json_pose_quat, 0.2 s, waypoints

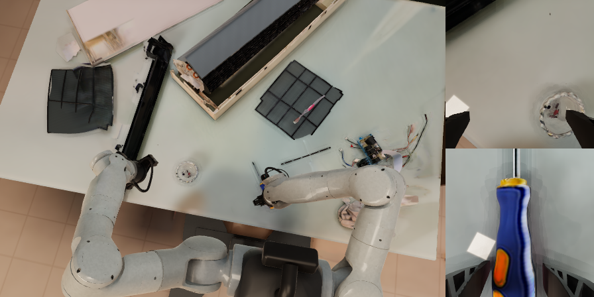R 244 3 16, 0 0 -100, 53 -85 0, 43. L 243 467 159, 21 -15 -97, 76 -60 26, 79. Camera 87 158 1306, 25 5 -97, 18 -98 0
{"right": {"position": [0.244, 0.003, 0.016], "rotation": [0.001, 0.961, 0.275, 0.000], "gripper": 0.043}, "left": {"position": [0.243, 0.467, 0.159], "rotation": [0.116, 0.891, 0.435, 0.059], "gripper": 0.079}}

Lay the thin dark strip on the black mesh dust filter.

{"right": {"position": [0.247, 0.003, 0.044], "rotation": [0.004, 0.960, 0.281, 0.002], "gripper": 0.044}, "left": {"rotation": [0.115, 0.891, 0.435, 0.059], "gripper": 0.080}}
